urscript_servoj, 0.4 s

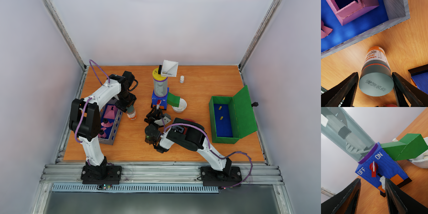R joints 66 132 56 78 77 43, 323 21 110, 98 -18 0, -13 -69 -71, 37. L joints -19 108 86 -67 1 -76, 340 189 104, 1 -2 -100, 84 -54 2, 55. Camera -160 -12 966, 51 2 -86, 1 -100 -1
servoj([1.1542, 2.3043, 0.9856, 1.3594, 1.3371, 0.7464]) # right
rq_move(152) # right
servoj([-0.3270, 1.8877, 1.5054, -1.1614, 0.0096, -1.3214]) # left
rq_move(104) # left

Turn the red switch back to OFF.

servoj([1.0681, 2.3326, 1.0373, 1.3352, 1.2409, 0.7007]) # right
rq_move(155) # right
servoj([-0.3250, 1.8903, 1.5005, -1.1660, 0.0039, -1.3191]) # left
rq_move(48) # left
